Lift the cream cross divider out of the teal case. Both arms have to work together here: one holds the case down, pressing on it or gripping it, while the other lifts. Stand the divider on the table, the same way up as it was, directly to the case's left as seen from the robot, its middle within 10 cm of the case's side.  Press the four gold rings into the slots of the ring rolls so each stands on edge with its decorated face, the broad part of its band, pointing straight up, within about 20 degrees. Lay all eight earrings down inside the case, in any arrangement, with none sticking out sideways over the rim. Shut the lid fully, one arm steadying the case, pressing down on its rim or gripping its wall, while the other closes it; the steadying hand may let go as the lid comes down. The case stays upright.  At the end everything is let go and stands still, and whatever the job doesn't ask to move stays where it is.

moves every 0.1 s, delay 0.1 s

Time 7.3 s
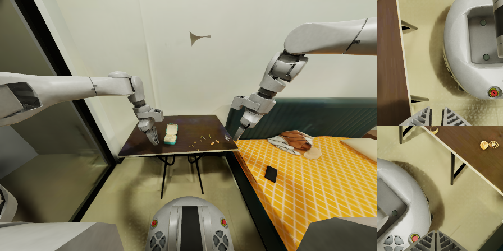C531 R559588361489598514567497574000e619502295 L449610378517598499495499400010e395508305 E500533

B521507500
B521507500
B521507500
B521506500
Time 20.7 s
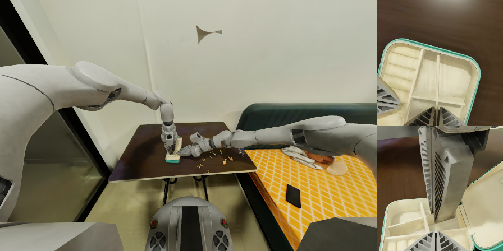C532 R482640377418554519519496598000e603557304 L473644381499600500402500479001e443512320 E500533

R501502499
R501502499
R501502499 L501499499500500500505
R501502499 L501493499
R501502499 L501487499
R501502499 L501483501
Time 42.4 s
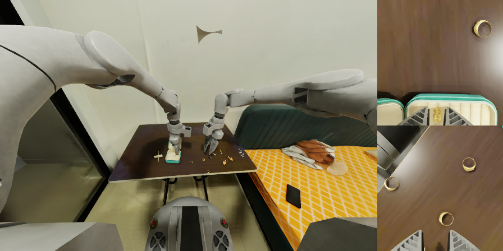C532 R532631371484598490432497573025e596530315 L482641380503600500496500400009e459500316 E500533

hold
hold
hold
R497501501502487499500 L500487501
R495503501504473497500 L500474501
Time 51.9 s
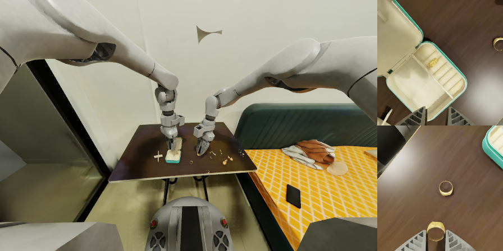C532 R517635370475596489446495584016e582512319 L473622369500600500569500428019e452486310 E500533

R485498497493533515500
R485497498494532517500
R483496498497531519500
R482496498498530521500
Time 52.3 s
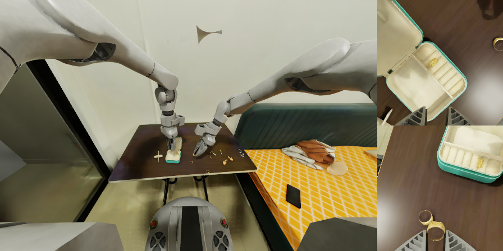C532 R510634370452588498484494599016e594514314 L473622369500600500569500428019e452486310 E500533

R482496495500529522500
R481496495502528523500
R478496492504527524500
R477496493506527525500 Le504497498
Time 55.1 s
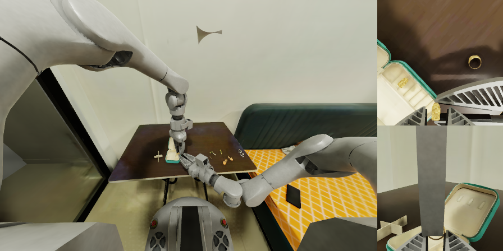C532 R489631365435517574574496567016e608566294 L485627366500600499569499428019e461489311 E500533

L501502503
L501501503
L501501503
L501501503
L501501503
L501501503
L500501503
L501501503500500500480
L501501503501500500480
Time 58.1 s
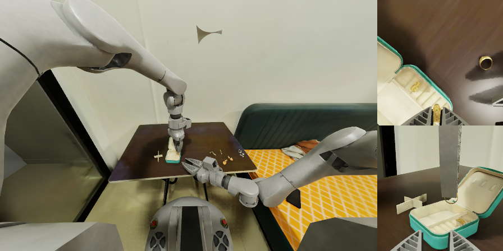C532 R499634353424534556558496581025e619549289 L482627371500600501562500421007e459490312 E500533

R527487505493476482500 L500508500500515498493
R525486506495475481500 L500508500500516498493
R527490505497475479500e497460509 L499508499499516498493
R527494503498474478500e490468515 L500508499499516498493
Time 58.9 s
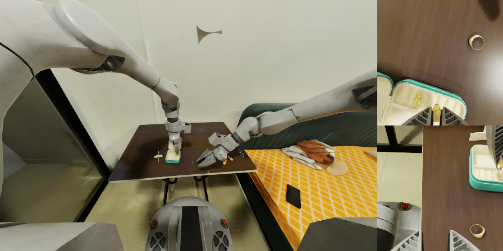C532 R518631348441580495483494598025e614515299 L481633373504600501520500402007e455491313 E500533

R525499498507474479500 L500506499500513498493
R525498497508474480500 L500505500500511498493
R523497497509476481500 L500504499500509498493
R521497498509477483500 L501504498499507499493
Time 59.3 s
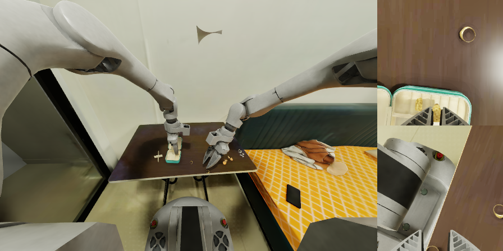C532 R529631346473595488444494583025e603503306 L481635374507600501502501400007e453491313 E500533

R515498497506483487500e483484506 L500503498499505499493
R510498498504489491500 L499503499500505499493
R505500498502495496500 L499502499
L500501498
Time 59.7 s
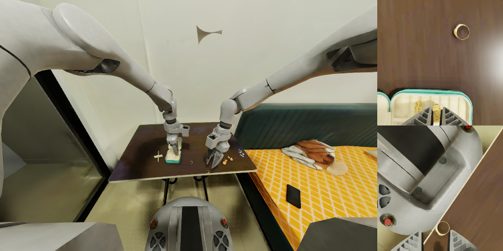C532 R532630345484598490433496574025e598498308 L481636374508600500496501400007e453492314 E500533

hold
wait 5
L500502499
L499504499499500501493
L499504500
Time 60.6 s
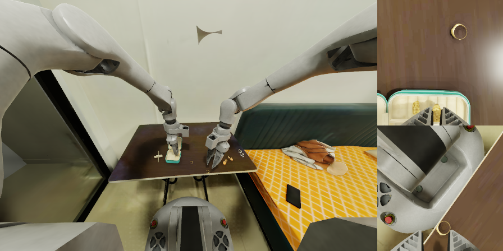C532 R532630345484598490433496574025e598498308 L481637373508600499496500400007e452492314 E500533

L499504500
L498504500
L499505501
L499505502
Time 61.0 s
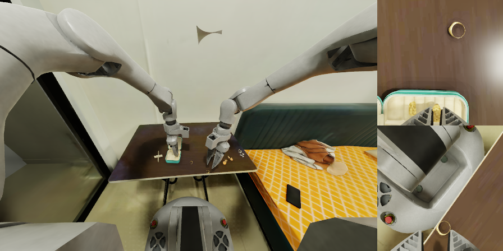C532 R532630345484598490433496574025e598498308 L481638373507600498496499400007e453493314 E500533

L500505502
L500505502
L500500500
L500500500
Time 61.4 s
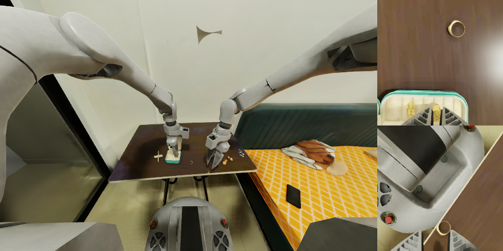C532 R532630345484598490433496574025e598498308 L481639373507600499496499400007e453494314 E500533

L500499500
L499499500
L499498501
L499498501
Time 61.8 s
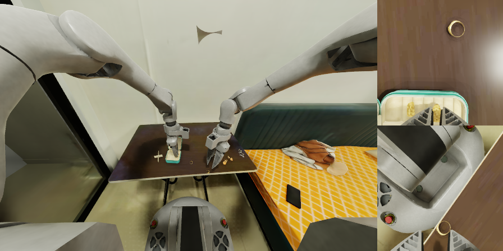C532 R532630346484598490433496574025e598498308 L481639373507600499496499400007e453493314 E500533

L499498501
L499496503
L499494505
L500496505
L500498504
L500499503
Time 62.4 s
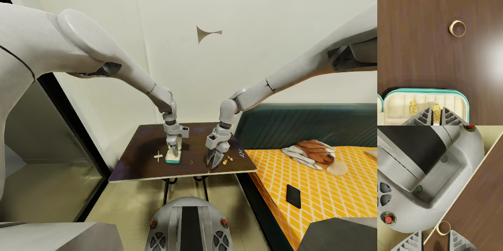C532 R533630346484598490433496574025e598498308 L481638373507600499496499400007e453493314 E500533

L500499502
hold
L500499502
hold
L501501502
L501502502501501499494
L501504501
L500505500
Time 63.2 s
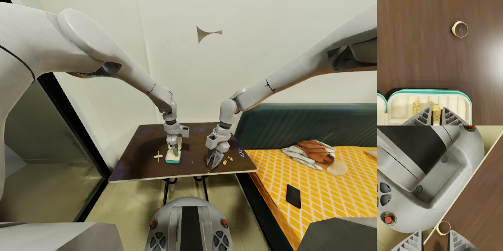C532 R533630346484598490433496574025e598498308 L481638374507600500495500400007e453493314 E500533

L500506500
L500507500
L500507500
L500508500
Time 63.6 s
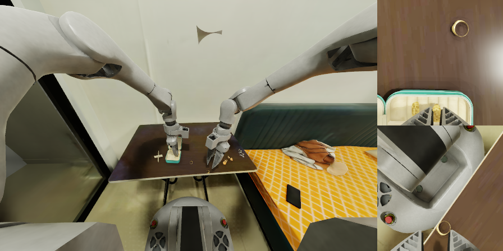C532 R533630346484598490433496574025e598498308 L481639374508600500495500400007e453494315 E500533

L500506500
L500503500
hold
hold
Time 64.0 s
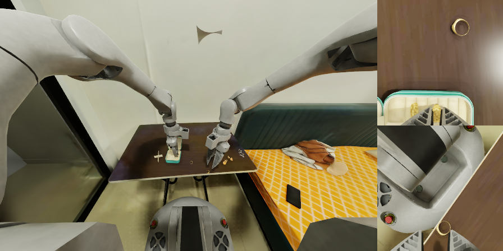C532 R533630346484598490433496574025e598498308 L481641374508600500495500400007e453495315 E500533

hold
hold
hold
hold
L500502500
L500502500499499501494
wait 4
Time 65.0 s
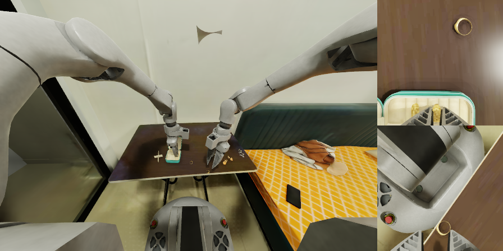C532 R533630346484598490433496574025e598498308 L481641375507600500496500400007e453496315 E500533

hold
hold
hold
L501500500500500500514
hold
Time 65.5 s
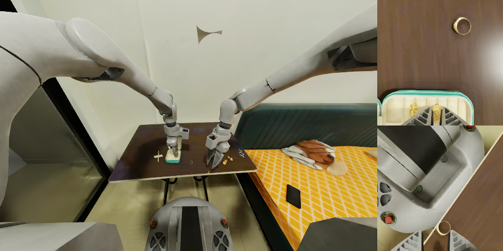C532 R533630346484598490433496574025e598498308 L481641374507600499496500400008e454496315 E500533

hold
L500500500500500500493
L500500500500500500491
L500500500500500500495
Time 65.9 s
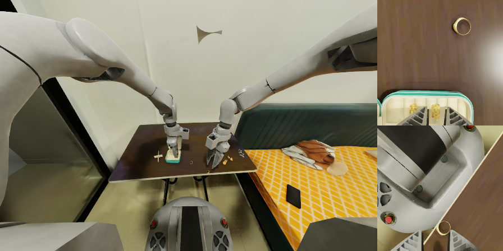C532 R533630346484598490433496574025e598498308 L481641374507600499496499400010e454496315 E500533

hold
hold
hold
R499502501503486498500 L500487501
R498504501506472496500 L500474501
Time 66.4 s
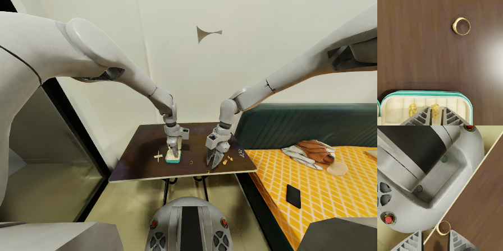C532 R534631346487599492427496569025e596498309 L481640374507600499496499400010e453494315 E500533

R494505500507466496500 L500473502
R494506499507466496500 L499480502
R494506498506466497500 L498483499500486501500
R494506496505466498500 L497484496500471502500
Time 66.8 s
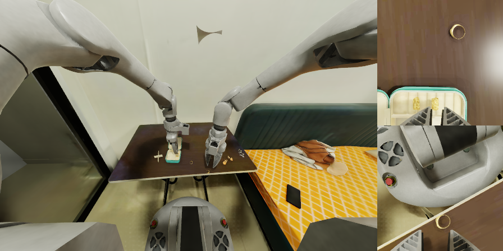C532 R533633347496600499403496526025e590496311 L481631373507600499504498400010e453489312 E500533

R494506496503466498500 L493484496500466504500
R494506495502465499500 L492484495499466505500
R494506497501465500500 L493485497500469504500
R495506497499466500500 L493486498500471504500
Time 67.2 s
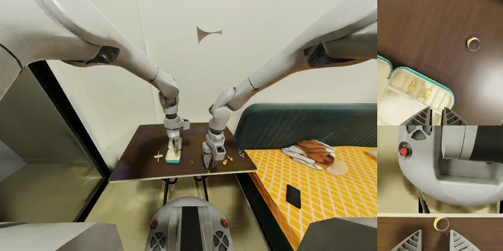C532 R532635347497600503403498475025e585497313 L480626369503600500550498414010e455486310 E500533

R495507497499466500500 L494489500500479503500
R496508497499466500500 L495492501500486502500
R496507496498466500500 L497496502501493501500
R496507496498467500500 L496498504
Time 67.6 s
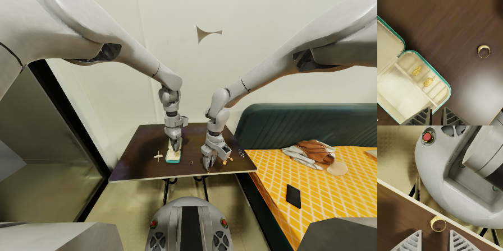C532 R530637347497600501428499430025e583500316 L478622367501600499569499427010e456486310 E500533

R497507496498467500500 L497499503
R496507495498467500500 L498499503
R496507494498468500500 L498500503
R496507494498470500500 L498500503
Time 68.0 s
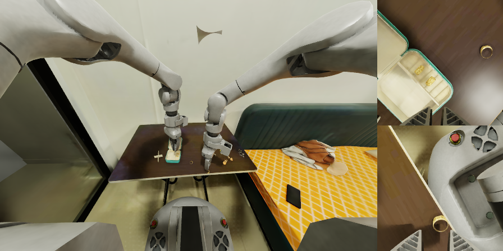C532 R531639348498600499469499405025e581502317 L478622367501600500569499427010e456485310 E500533

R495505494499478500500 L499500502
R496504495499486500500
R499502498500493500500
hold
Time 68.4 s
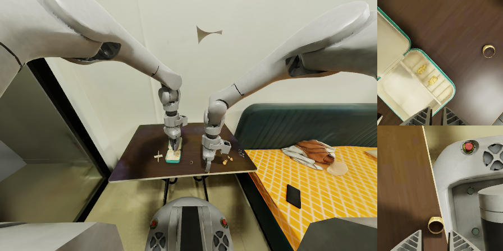C532 R529641346498600498492498400025e580502317 L478622368501600500569500428010e456485310 E500533

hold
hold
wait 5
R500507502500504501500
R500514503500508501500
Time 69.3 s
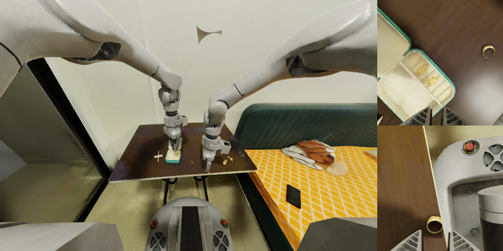C532 R529642347497600499489498401025e580503317 L478622368501600500569500428010e456485310 E500533

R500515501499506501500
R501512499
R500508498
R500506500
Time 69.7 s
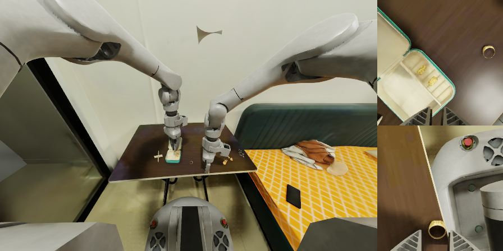C532 R529646347496600498486498401025e581506318 L478622368501600500569500428010e456485310 E500533

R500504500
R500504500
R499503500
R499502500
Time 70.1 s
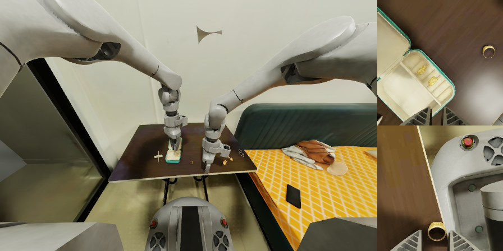C532 R529647347496600498486498401025e580507318 L478622368501600500569500428010e456485310 E500533

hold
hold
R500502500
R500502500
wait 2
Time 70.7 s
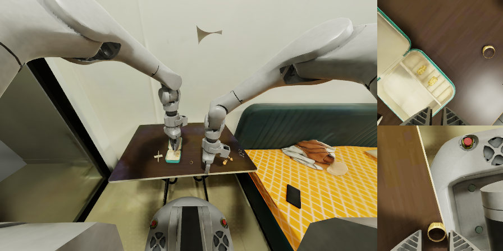C532 R529647347496600498486497401025e580507319 L478622368501600500569500428010e456485310 E500533

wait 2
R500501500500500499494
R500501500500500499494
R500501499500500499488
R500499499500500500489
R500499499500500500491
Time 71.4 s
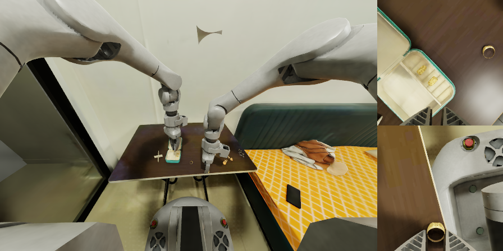C532 R529647347497600498486498401016e579507319 L478622368501600500569500428010e456485310 E500533

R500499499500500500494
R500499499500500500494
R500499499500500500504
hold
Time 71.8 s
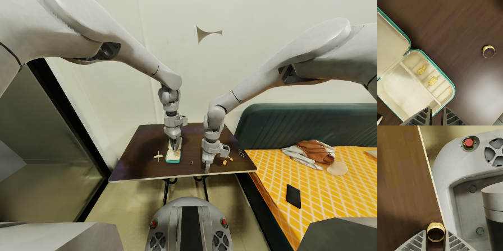C532 R529647347497600498486498401016e580507319 L478622368501600500569500428010e456485310 E500533

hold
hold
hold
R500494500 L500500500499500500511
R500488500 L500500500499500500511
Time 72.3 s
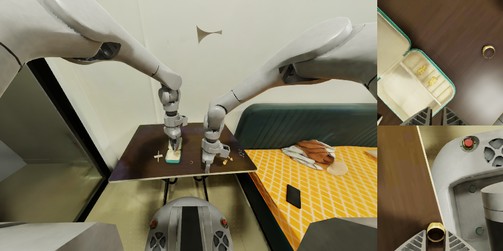C532 R529646347498600499486498401016e580505318 L478622368501600500569499428014e456485310 E500533

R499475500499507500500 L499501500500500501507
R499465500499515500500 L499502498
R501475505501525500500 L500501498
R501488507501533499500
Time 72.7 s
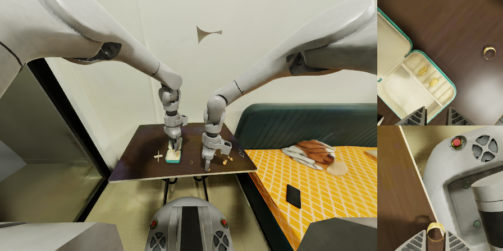C532 R528636345496600497459496409016e580501317 L478622368500600500569500428020e456485310 E500533

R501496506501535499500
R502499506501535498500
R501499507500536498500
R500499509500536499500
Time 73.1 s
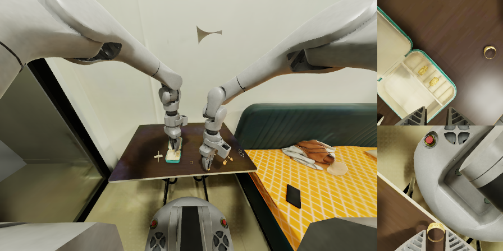C532 R528635345497600497418496443016e580500316 L478622368500600500569500428020e456485310 E500533

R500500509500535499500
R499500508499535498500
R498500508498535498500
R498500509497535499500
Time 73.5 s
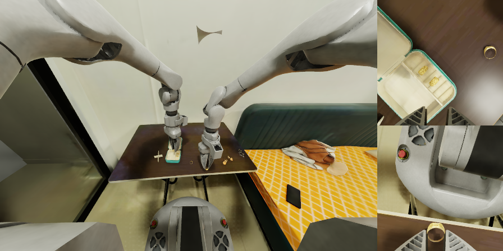C532 R526635346497600495401496485016e580499316 L478622368500600500569500428020e456485310 E500533

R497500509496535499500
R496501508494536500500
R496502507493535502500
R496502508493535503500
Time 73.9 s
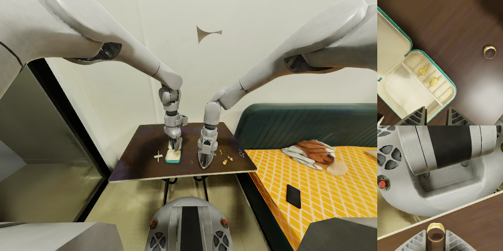C532 R522634348491599489407496536016e582501316 L478622368500600500569500428020e456485310 E500533

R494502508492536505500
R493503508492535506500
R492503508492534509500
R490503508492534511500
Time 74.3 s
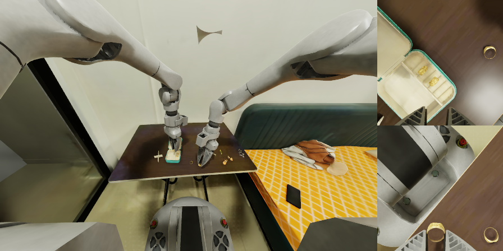C532 R517633351471595486441494581016e591505314 L478622368500600500569500428020e456485310 E500533

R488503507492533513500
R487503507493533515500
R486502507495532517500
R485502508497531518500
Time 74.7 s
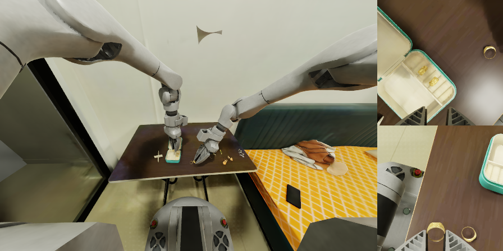C532 R511632355449586495480494598016e602511309 L478622368500600500569500428020e456485310 E500533

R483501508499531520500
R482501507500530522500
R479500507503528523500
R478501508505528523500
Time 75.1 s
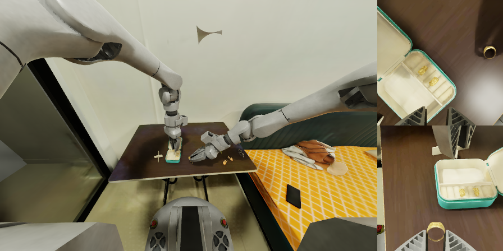C532 R502631361427563528529492595016e616526298 L478622368500600500569500428020e456485310 E500533

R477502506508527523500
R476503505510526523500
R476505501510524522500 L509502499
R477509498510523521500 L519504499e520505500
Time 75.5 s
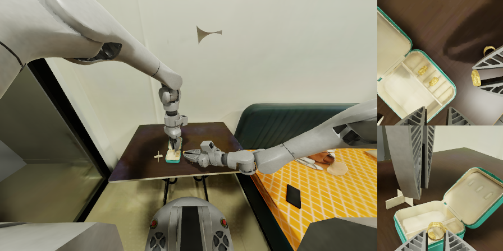C532 R493627368429529564564491576016e616548294 L480622367500600500570499428020e458486310 E500533

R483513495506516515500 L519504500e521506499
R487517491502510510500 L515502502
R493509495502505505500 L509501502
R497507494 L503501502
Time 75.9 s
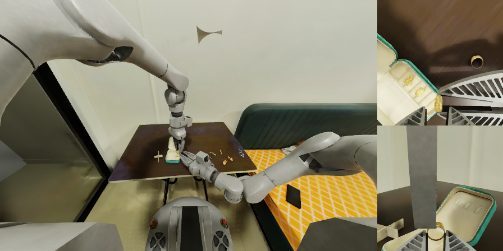C532 R489630366435517574575496567016e610564294 L485623367500600499569499428020e462487309 E500533

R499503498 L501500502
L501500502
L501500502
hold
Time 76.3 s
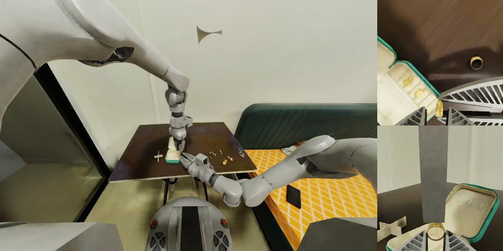C532 R488630366435517574575496567016e609566293 L485623367500600500569500428020e463487310 E500533

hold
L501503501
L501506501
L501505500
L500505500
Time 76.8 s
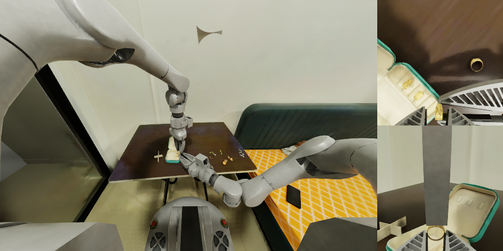C532 R488630366435517574575496567016e608566293 L485625367500600500569500428020e463488310 E500533

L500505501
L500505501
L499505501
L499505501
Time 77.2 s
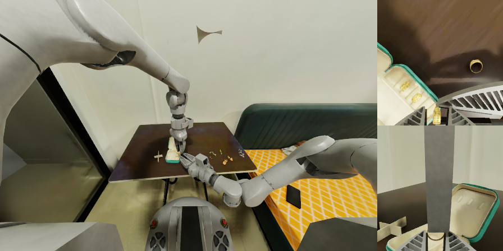C532 R488630366435517574575496567016e608566293 L486626368500600500569500428020e463489310 E500533

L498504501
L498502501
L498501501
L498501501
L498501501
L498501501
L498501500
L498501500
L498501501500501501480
